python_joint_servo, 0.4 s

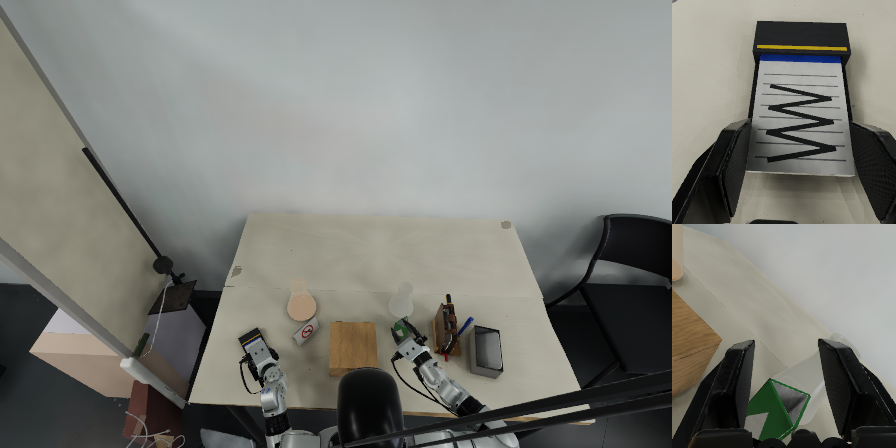R joints -15 -65 29 -24 25 4 -11, 332 -127 142, 89 45 -5, 40 -74 55, 39. L joints -11 14 23 -25 -39 62 43, 297 306 17, 68 45 -59, 56 -83 1, 58. Camera -116 59 1077, 68 0 -73, -1 -100 -1
right.servo_j([-0.260, -1.142, 0.498, -0.425, 0.436, 0.061, -0.194])
right.gripper.move(0.039)
left.servo_j([-0.195, 0.240, 0.409, -0.432, -0.684, 1.078, 0.757])
left.gripper.move(0.058)

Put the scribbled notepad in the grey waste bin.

right.servo_j([-0.512, -1.040, 0.609, 0.031, -0.096, -0.529, -0.086])
right.gripper.move(0.038)
left.servo_j([-0.172, 0.230, 0.488, -0.656, -0.823, 1.286, 0.792])
left.gripper.move(0.046)
